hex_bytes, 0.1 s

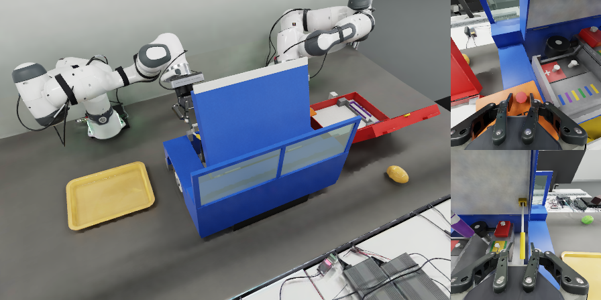R -112 771 894, 32 66 -68, -91 0 -42, 42. L 287 869 1081, 10 82 -57, -99 0 -17, 42. Camera 1077, 0 71 70, 100 0 0

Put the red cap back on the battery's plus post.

80080080080080080080C8047FB7FE8007F07FFFAF
